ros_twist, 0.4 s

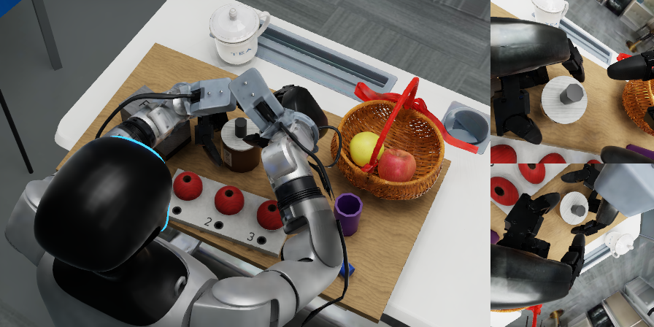R 388 24 187, -4 62 -79, 99 10 3, 60, tips 9 48 137, 4 118 129, -39 46 65. L 389 48 107, -27 -70 -66, -96 27 11, 99, tips -9 -26 121, -5 -145 124, -41 -44 58. Camera -313 -317 1216, 50 26 -83, 46 -89 0

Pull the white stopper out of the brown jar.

right_twist: {linear: {x: 0.002, y: 0.032, z: -0.029}, angular: {x: 0.01, y: -0.02, z: 0.01}}
right_gripper: {position: 0.045}
right_thumb: {thumb_x: 0.002, thumb_y: 0.011, thumb_z: 0.000}
right_index: {index_x: 0.002, index_y: -0.006, index_z: 0.000}
right_middle: {middle_x: 0.000, middle_y: 0.000, middle_z: 0.000}
left_twist: {linear: {x: 0.000, y: 0.000, z: 0.000}, angular: {x: 0.00, y: 0.00, z: 0.00}}
left_gripper: {position: 0.099}
left_thumb: {thumb_x: 0.000, thumb_y: 0.000, thumb_z: 0.000}
left_index: {index_x: 0.000, index_y: 0.000, index_z: 0.000}
left_middle: {middle_x: 0.000, middle_y: 0.000, middle_z: 0.000}
